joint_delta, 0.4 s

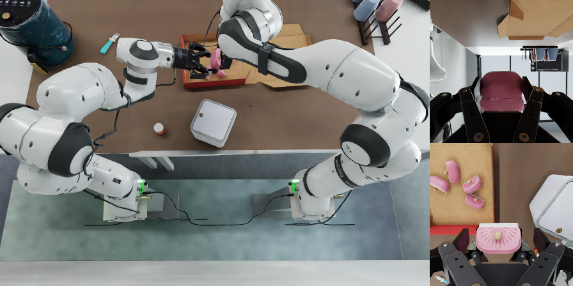R joints 29 -4 11 -110 8 112 124, 410 -11 265, -1 16 -99, -100 -7 -1, 86. L joints -25 -11 -5 -141 -94 126 -54, 412 11 225, 6 -93 -36, 100 6 1, 64. Camera -156 16 1131, 27 0 -96, -1 -100 0

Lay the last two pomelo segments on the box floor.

R501516503502496511503500 L500500500500500500500460
